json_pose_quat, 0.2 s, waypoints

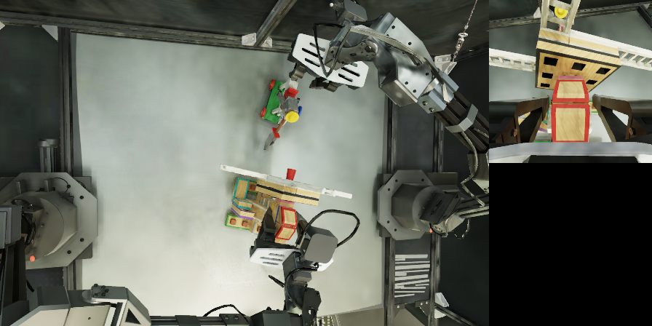R 305 -72 148, -1 0 -100, 30 95 0, 38. L 17 -20 163, 69 -16 -71, -21 -98 1, 53. Camera 144 198 711, -3 -24 -97, 1 -97 24
{"right": {"position": [0.305, -0.072, 0.148], "rotation": [0.006, -0.153, -0.988, -0.002], "gripper": 0.038}, "left": {"position": [0.017, -0.020, 0.163], "rotation": [0.047, 0.920, -0.095, 0.377], "gripper": 0.053}}

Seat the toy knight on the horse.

{"right": {"rotation": [0.006, -0.152, -0.988, -0.001], "gripper": 0.039}, "left": {"position": [0.018, -0.020, 0.159], "rotation": [0.042, 0.920, -0.098, 0.378], "gripper": 0.054}}
